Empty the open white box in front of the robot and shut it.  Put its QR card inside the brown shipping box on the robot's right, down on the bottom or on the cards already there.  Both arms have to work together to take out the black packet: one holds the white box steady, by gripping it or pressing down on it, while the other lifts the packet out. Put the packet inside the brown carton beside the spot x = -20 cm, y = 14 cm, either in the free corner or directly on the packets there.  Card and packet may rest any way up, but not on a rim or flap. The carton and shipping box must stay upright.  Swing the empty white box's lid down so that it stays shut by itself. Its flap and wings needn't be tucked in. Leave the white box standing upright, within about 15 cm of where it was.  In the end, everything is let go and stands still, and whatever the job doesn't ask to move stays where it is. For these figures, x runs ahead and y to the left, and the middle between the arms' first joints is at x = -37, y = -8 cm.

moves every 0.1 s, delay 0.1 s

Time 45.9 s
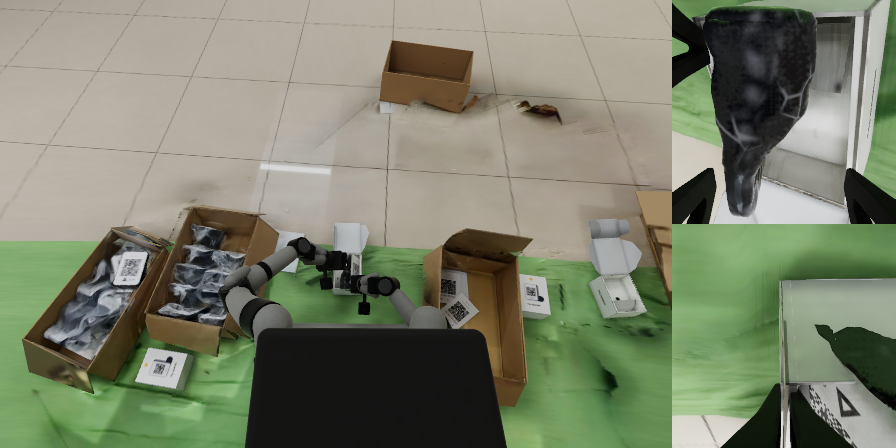C560 R521835373496593537400495501004e578768290 L503821383546589509411544513073e432733327

R498499500 L503501500499505498500
R497499500 L503501500499505498500
R498499500 L501502501498505499500
R498499500 L503501500498505499500
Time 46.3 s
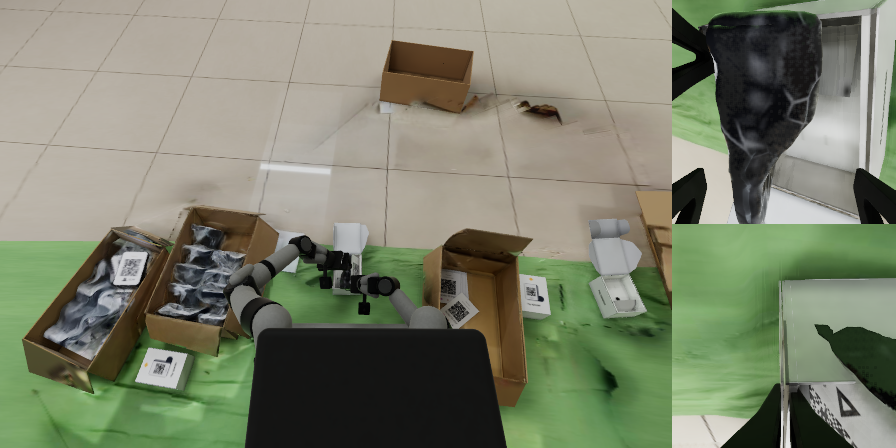C560 R521835373495593537400495501004e578768290 L504822383549587505414547518078e435734329

R498499500 L503500501499504499500
R498499500
R498499500 L498502498
R498499500 L497502497
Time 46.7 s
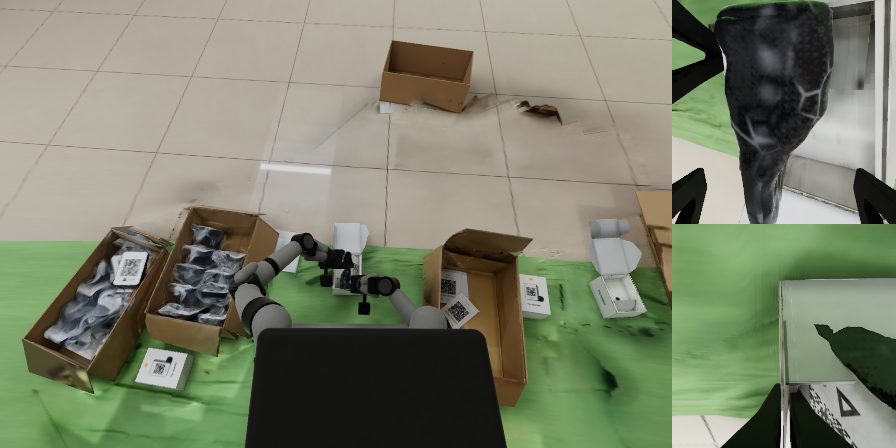C560 R521835373495593537400495501004e578768290 L506821384551586503415549521078e438734330

R498499500 L497502497
R498499500 L497502497
R498499500 L497502497
L498501498
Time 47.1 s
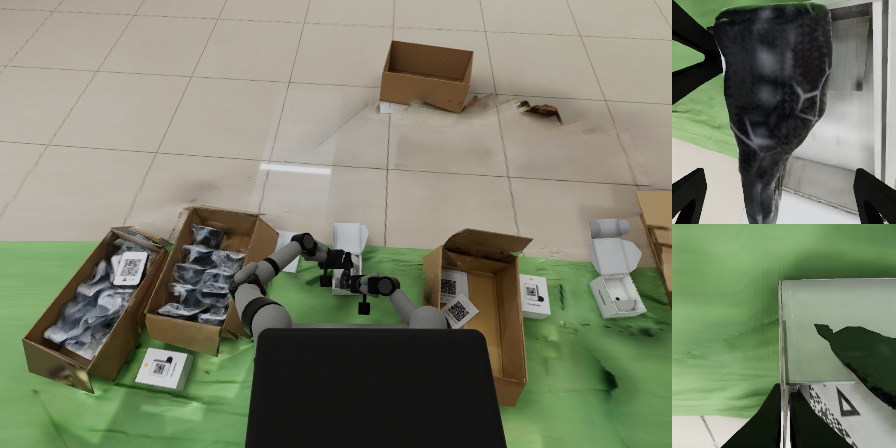C560 R521835373495593537400495500004e578768290 L506821384551586502415549521079e438734330

L498501499
L498501499
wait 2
L502505500
L505509500
